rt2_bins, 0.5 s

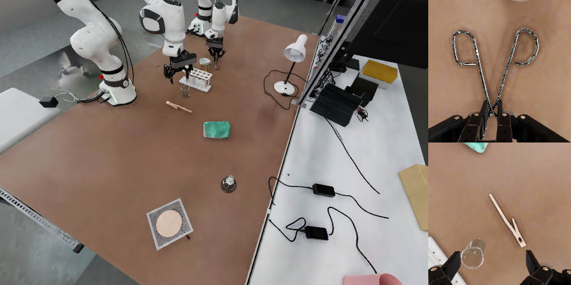R 340 -412 170, 0 0 -100, -52 -86 0, 89. L 312 126 24, 0 0 -100, -99 -17 0, 17. Camera 828 -1091 760, -20 55 -81, 90 44 7

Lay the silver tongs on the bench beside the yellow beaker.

0 128 128 128 128 128 128 1 128 127 123 128 128 128 255
